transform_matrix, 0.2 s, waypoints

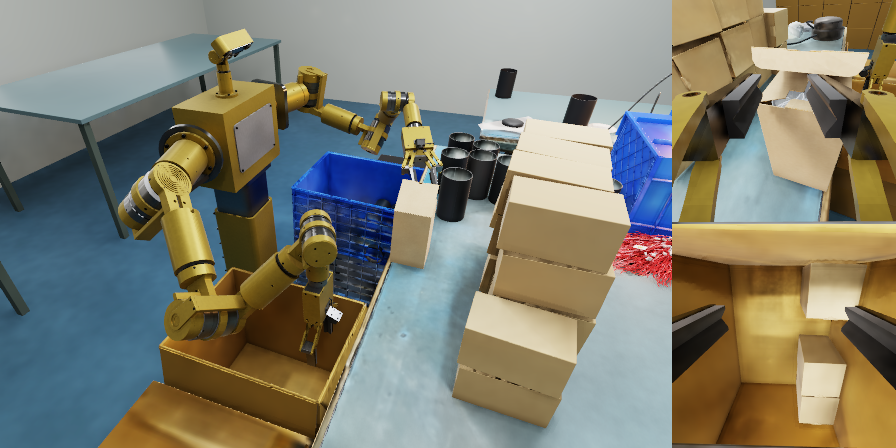R 433 -464 -91, 0 0 -100, -1 -100 0, 91. L 591 -82 200, 33 -89 -31, -94 -33 -6, 40. Camera 695 -1071 736, -28 78 -56, 94 34 0
right matrix: 1.000 -0.008 0.004 0.433 -0.008 -1.000 0.003 -0.464 0.004 -0.003 -1.000 -0.091; gripper: 0.091
left matrix: 0.047 -0.944 0.328 0.591 -0.310 -0.325 -0.893 -0.082 0.949 -0.060 -0.308 0.200; gripper: 0.040

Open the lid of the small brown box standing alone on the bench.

right matrix: 1.000 -0.008 0.004 0.432 -0.008 -1.000 0.003 -0.465 0.004 -0.003 -1.000 -0.092
left matrix: 0.043 -0.944 0.328 0.588 -0.281 -0.326 -0.903 -0.095 0.959 -0.053 -0.279 0.200
